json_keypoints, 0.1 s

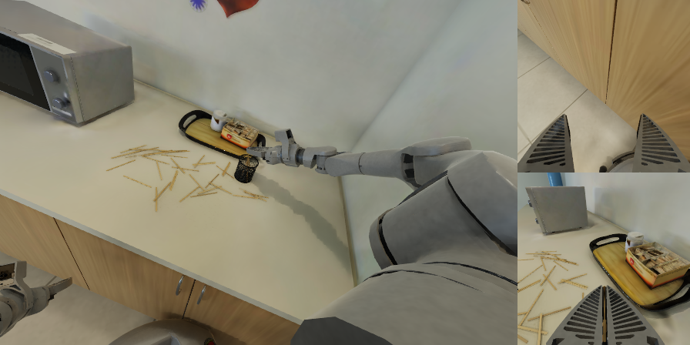R 658 -472 141, 80 32 -51, 37 -93 0, 3. L 455 224 -176, 53 -2 -85, -2 -100 1, 119. Base. Head -33 45. Camera 60 -10 641, 57 -54 -62, -45 -84 32
{"right": {"points": [562.0, -510.2, 202.7, 653.3, -460.9, 141.5, 662.0, -482.5, 141.5]}, "left": {"points": [391.3, 226.9, -74.5, 453.2, 154.8, -175.5, 456.0, 293.6, -177.4]}, "base": [0.0, 0.0, 0.000], "head": [-0.583, 0.789]}

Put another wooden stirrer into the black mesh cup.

{"right": {"points": [555.6, -511.1, 189.5, 647.8, -462.1, 129.4, 656.0, -482.3, 129.4]}, "left": {"points": [391.3, 226.9, -74.4, 453.2, 154.8, -175.3, 455.9, 293.6, -177.3]}, "base": [0.0, 0.0, -0.001], "head": [-0.583, 0.788]}
